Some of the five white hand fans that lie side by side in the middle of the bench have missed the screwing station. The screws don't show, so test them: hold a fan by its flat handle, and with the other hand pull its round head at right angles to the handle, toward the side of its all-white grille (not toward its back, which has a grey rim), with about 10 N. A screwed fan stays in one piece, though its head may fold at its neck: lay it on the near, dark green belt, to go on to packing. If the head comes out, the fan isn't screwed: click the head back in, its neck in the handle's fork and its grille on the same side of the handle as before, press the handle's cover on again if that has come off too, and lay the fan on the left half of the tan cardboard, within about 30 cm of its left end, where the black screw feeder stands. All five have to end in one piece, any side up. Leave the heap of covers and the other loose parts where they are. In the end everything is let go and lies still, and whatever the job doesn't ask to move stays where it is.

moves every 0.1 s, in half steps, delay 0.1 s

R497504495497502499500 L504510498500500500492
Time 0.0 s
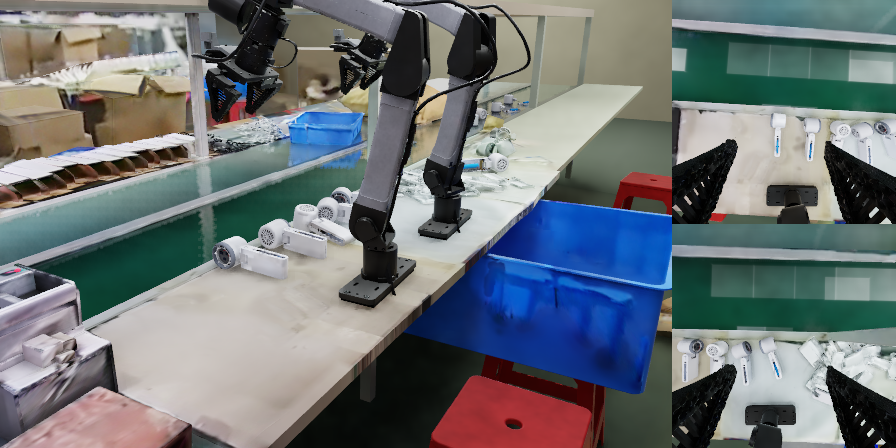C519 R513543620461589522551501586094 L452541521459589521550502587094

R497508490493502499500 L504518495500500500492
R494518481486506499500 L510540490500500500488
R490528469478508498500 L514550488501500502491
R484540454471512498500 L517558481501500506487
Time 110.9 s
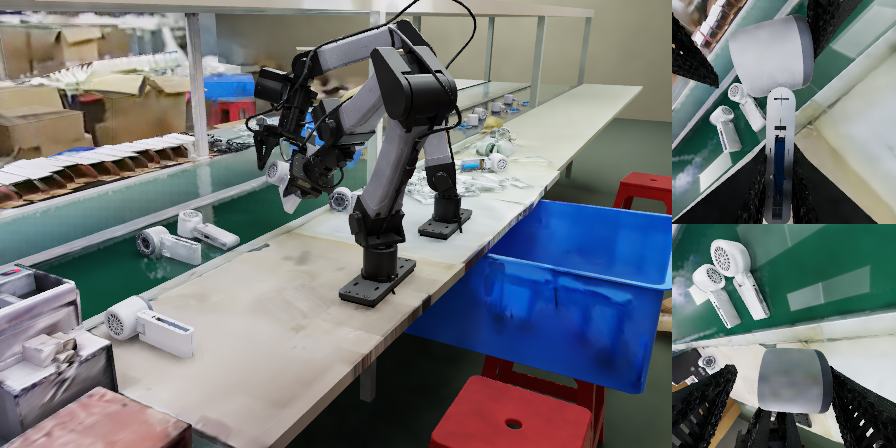C519 R469583572470591470570542558093 L475590559440565546580551533020

R552436544505496502500 L492498502
R565438551507496501500 L489500506501494497490
R565452544508494498500 L490500508501494497490
R572474547510494497500 L484498516503490494490
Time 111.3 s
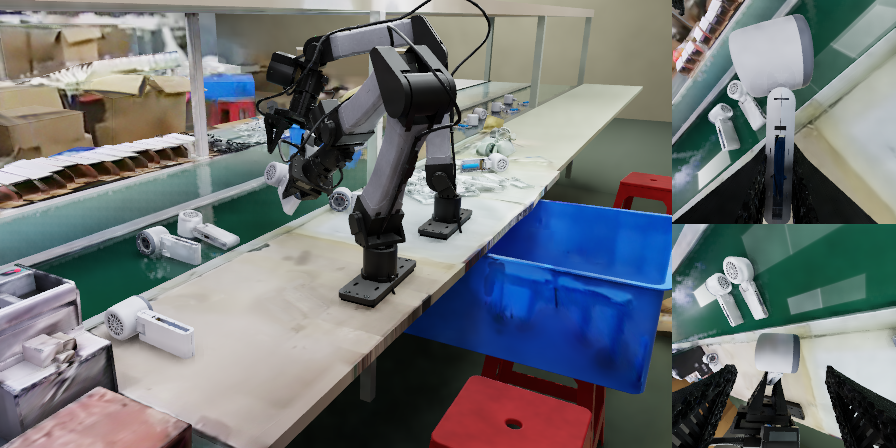C519 R475574580466590473568544559093 L475591559440566544580549534020

R577490549511492496500 L479496521505486493490
R585502556513492495500 L474498523505484488490
R591508557514492492500 L470502528506480485490
R588510556517490493500 L467506532506478483490
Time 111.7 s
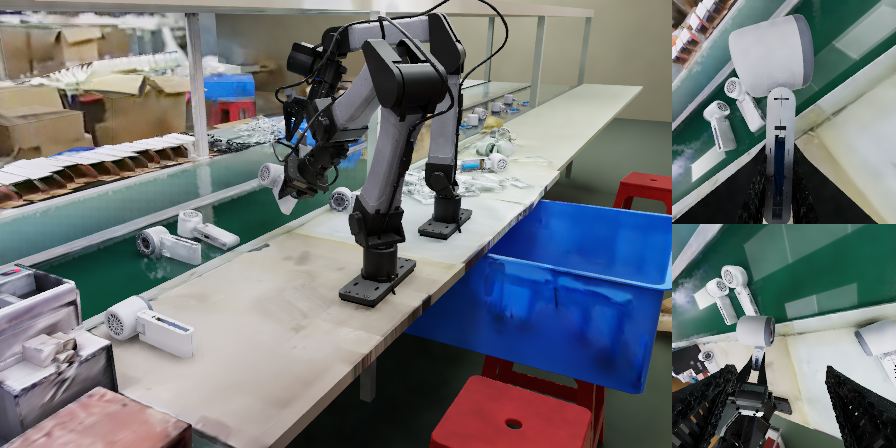C519 R484570588463590477566543561093 L472592562440569541579545541020

R588512556517490493500 L470512533505476479490
R568512540514490492500 L482510521504484482490
R568512540514490492500 L483512519504482482490
R572514543514490492500 L481516520502480478490
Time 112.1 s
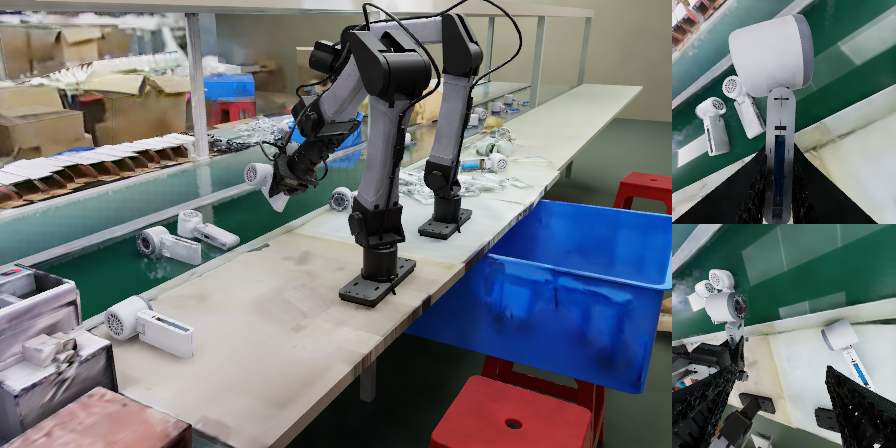C519 R495570596462591482564540565093 L466592567441572537577538551020

R584514554514492492500 L476520527501478477490
R566510541511492491500 L485518518500484479490
R566510537511490491500 L487518514500484479490
R571514538511488491500 L485522515501482477490
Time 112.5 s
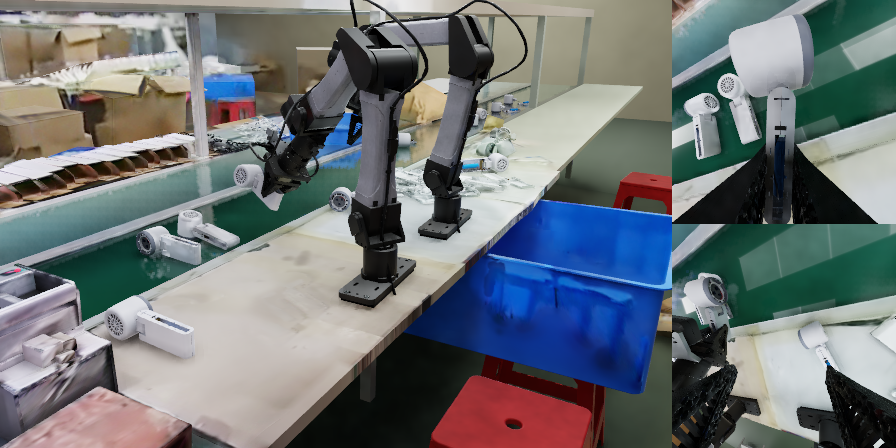C519 R504570604460591488563537568093 L461593572443576532574530560020

R585514547512490493500 L479526523500478475490
R566510532508492493500 L487524514497484479490
R563510527508488493500 L489522513499484478490
R567510531508488493500 L487524514498482476490
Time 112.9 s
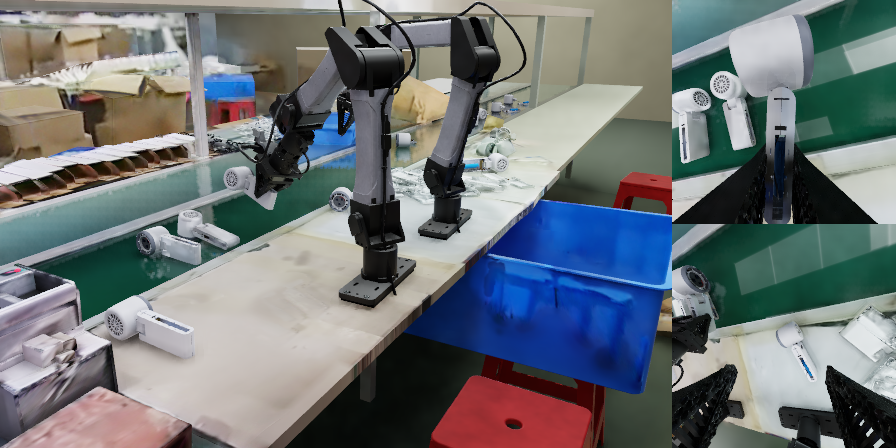C519 R513570613459591495563532571093 L456595576447580529570522568020

R579512541509488495500 L479526521499478473490
R561510524504488495500 L489526513496484477490
R556508519503486496500 L495530507496484477490
R558508523504484498500 L495532507495484475490
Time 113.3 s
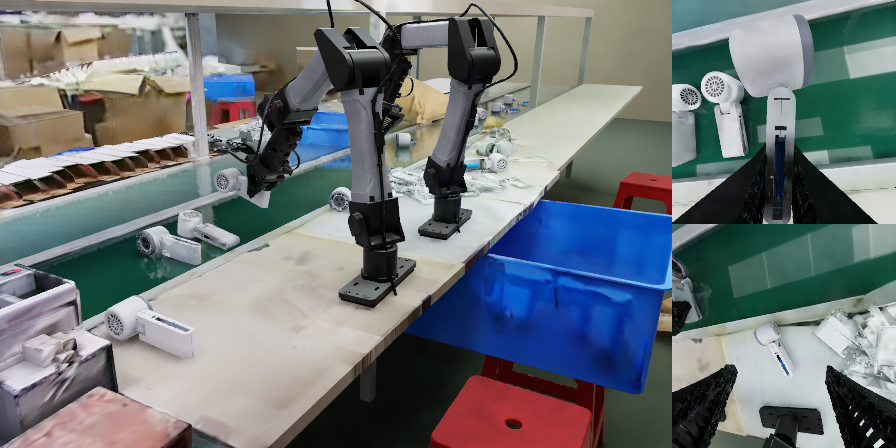C519 R523571621460592501562526574093 L451596581451583526564514576020

R571508534504488500500 L487536514496480472490
R553508521502488499500 L492532507495486478490
R547508520500484500500 L500540500493488479490
R552508524501484502500 L505548497493490479490
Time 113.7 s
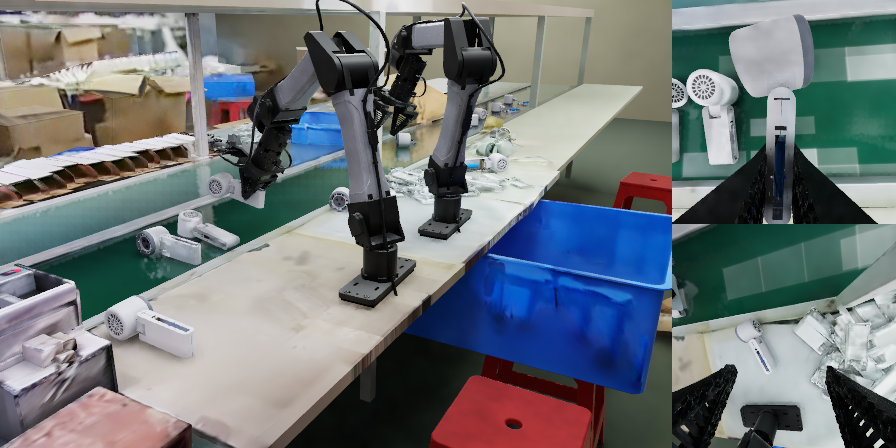C519 R533571628460591507561521576093 L447598584456586524558507581020

R563508536502486504500 L499556503494490481490
R544506526499488503500 L501548497493492483490
R539502529502486504500 L506550494493496488490
R544498535506486506500 L506552494494498489490
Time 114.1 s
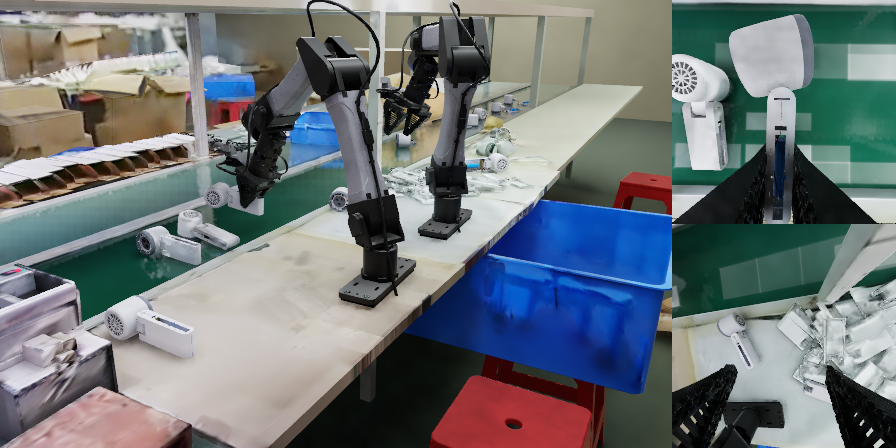C519 R543572634460591510560518578093 L446604586460589521553504585020

R551496543506488506500 L507556496495498491490
R557498546508488507500 L505558497496500493490
R554498548509484509500 L504554495497500495490
R542498539507486508500 L508546493497502495490
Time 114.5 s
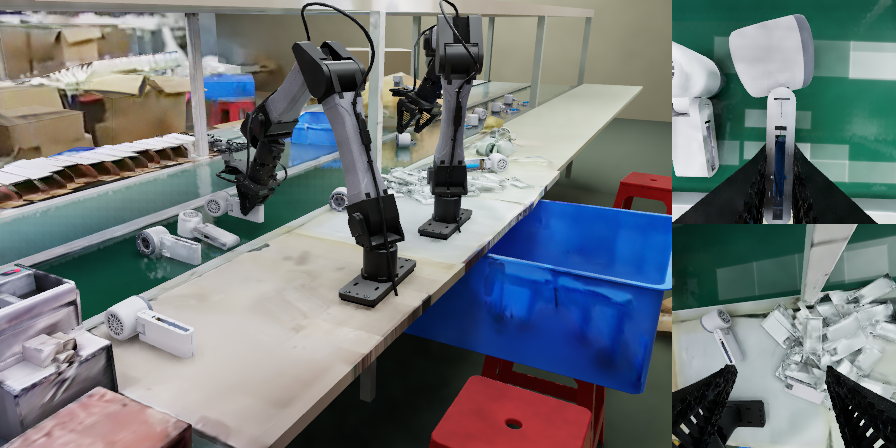C519 R552572641458590515558514580093 L446609586462590520552503586020

R544498542509484509500 L509544488494502494490
R546496546512484509500 L512542484493502492490
R539498538510488510500 L514540483492502493490
R536500537510488510500 L514538483492502493490
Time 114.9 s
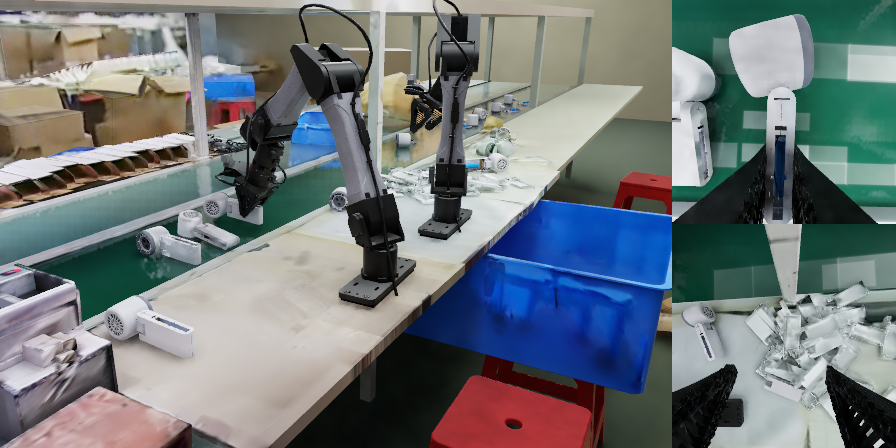C519 R561572648456588519555509583093 L445610587461590521551502586020

R532498537510488510500 L515538482492502493490
R538496543512490509500 L515538482492502493490
R525498532507492508500 L515536482492504493490
R517500527507492508500 L514532483493504495490
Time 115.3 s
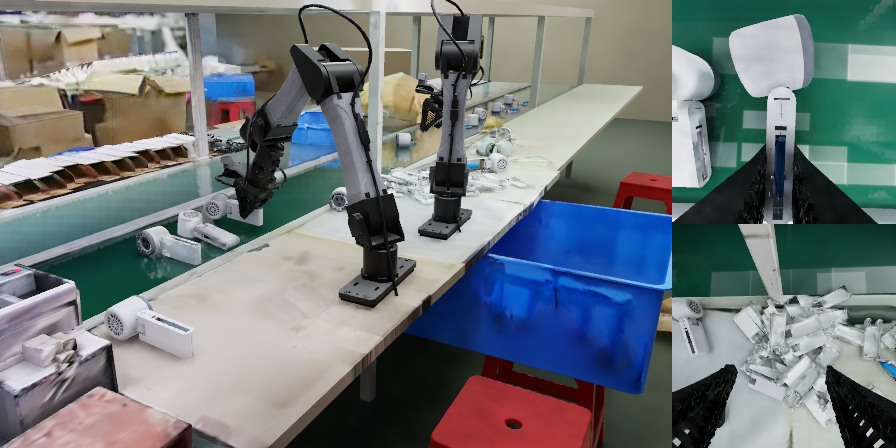C519 R568572653454586523552505585093 L445612587462590521551502586020

R516500525505492509500 L509520491495502496490
R519500526505494509500 L503506496
R518502524503496510500
R513502520502496508500
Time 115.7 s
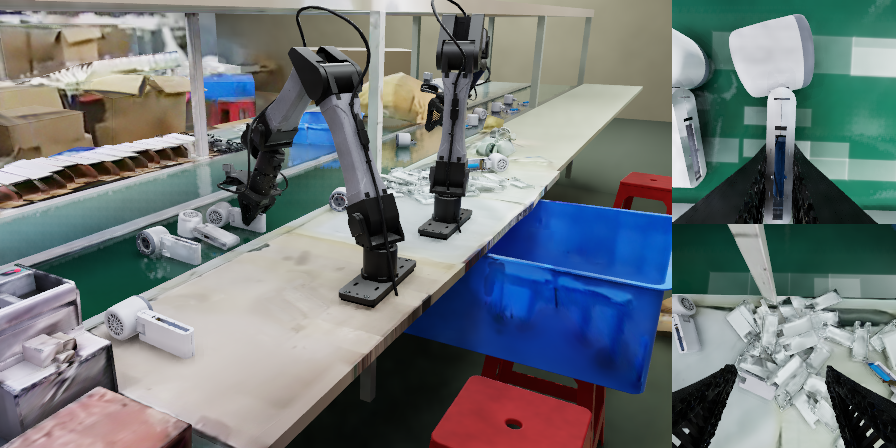C519 R571572656453584525550502587093 L447615585464591519552503586020

R510502518502496508500
R511502519502498508500
R511502519500498509500
R513502520500498509500
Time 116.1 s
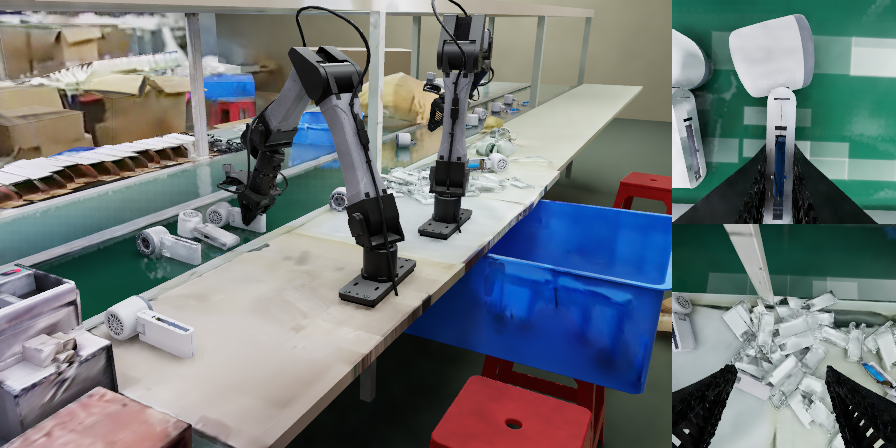C519 R573572657452583526549501587093 L447615585464591519552503586020

R510502518499498507500
R504504511498498508500
R500504509498498508500
R499504507498498508500
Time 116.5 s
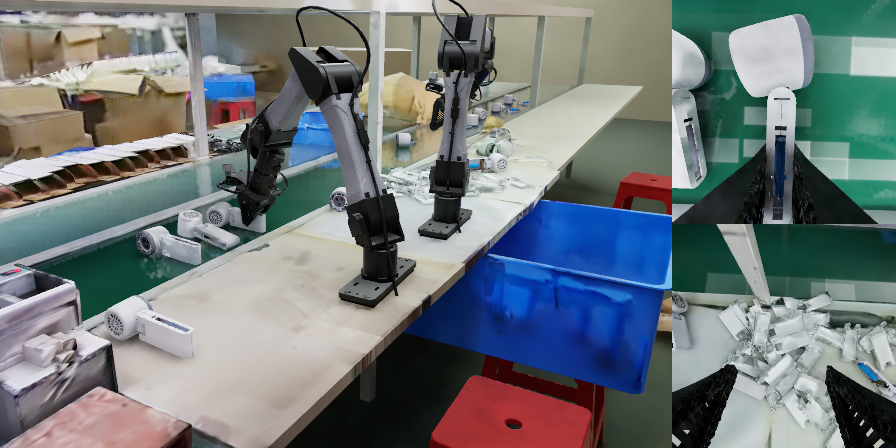C519 R574572659451583528549500587093 L447615585464591519552503585020

R499504507497500506500
R499504507497500506500
R500504504497500506500
R500502500496500505500
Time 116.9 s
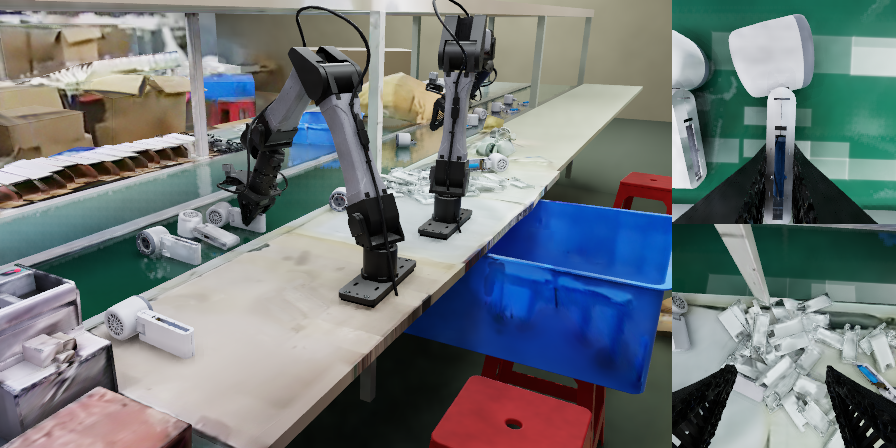C519 R574572660450582527548500588093 L447615585464591519552503585020

hold
R497500495
R496500493
R496502493
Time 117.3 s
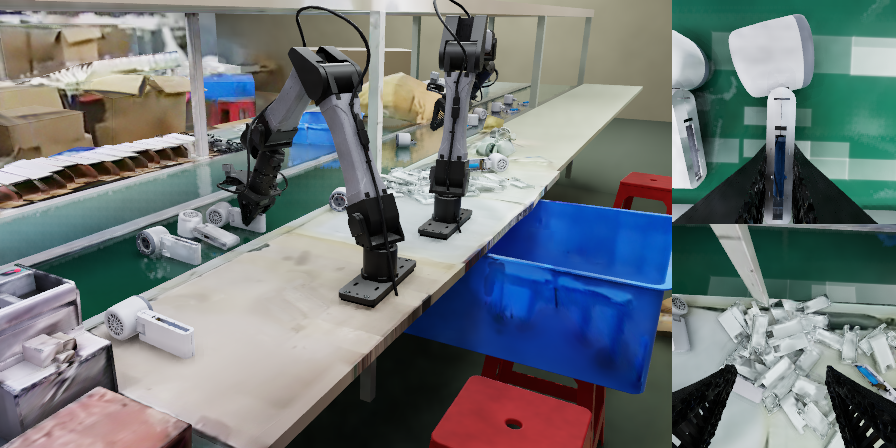C519 R574572661449582527548501587093 L447615585464591519552503585020

R497502495
hold
hold
hold
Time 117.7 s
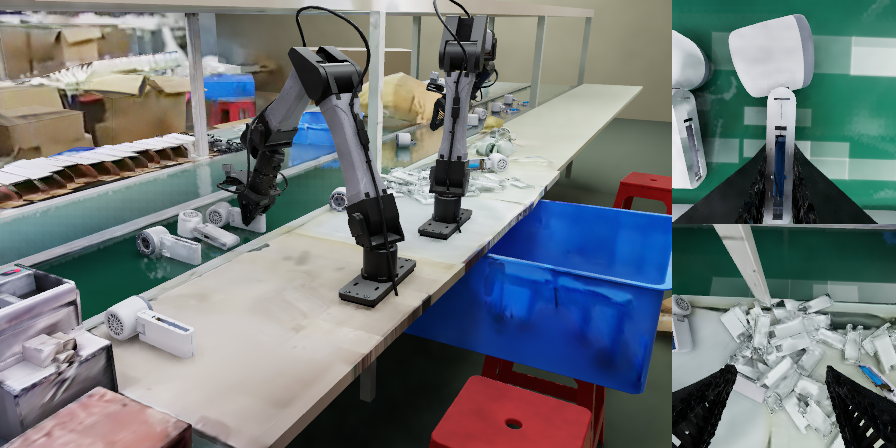C519 R574572660449582526548502587093 L447615585464591519552503585020

hold
L500500500500500500536
L500500500500500500536
L500500500500500500528
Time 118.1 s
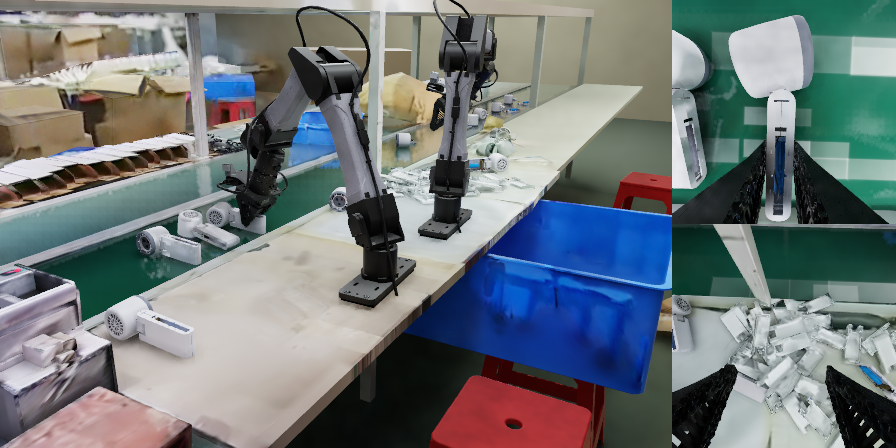C519 R574572660449582526548502587093 L447615585464591519552503585041

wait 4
L500488500
L500476500
L503446501
L503418501
L517390506
